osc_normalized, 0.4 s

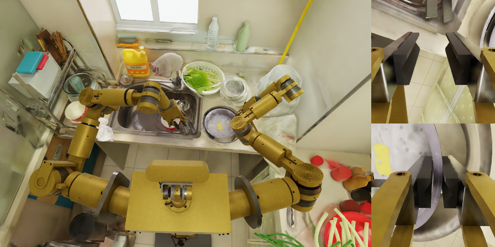R 439 -291 283, -7 38 -92, 16 -91 -39, 8. L 368 15 370, 9 -26 -96, 33 -90 28, 28. Camera -154 -27 1359, 47 2 -88, 3 -100 -1

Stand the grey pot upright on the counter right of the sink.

[-0.003, 0.002, -0.003, 0.012, -0.002, 0.004, 0.49, 0.000, 0.000, 0.000, 0.000, 0.000, 0.000, 0.35]
